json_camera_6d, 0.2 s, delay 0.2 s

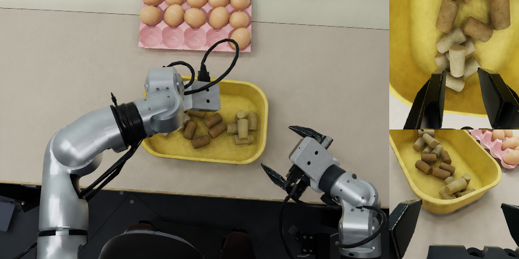R 155 35 821, -64 -44 63, 61 -79 7, 82. L -40 -31 865, 4 22 97, 5 97 -23, 31. Camera 904, 0 -25 -97
{"right": {"position": [0.155, 0.035, 0.821], "rotation": [-0.467, -0.426, -0.775, 0.606, -0.793, 0.071], "gripper": 0.082}, "left": {"position": [-0.040, -0.031, 0.865], "rotation": [0.998, -0.061, -0.031, 0.053, 0.973, -0.226], "gripper": 0.031}}

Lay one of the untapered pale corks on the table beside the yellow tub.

{"right": {"position": [0.155, 0.035, 0.821], "rotation": [-0.467, -0.426, -0.775, 0.606, -0.793, 0.071], "gripper": 0.082}, "left": {"position": [-0.042, -0.026, 0.903], "rotation": [0.998, -0.060, 0.029, 0.065, 0.969, -0.239], "gripper": 0.030}}
